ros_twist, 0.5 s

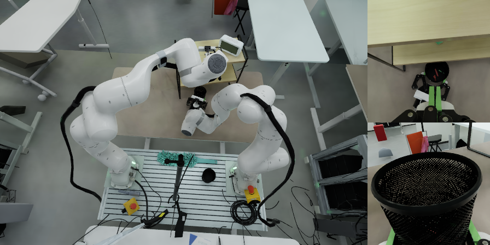R 492 -91 23, 94 -26 -24, -27 -96 0, 80. L 414 -91 373, 57 6 -82, 11 -99 1, 0. Camera -232 -16 1139, 42 2 -91, 5 -100 0

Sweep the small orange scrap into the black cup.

right_twist: {linear: {x: 0.001, y: 0.001, z: -0.012}, angular: {x: 0.00, y: 0.00, z: 0.00}}
right_gripper: {position: 0.039}
left_twist: {linear: {x: 0.000, y: 0.000, z: 0.000}, angular: {x: 0.00, y: 0.00, z: 0.00}}
left_gripper: {position: 0.000}
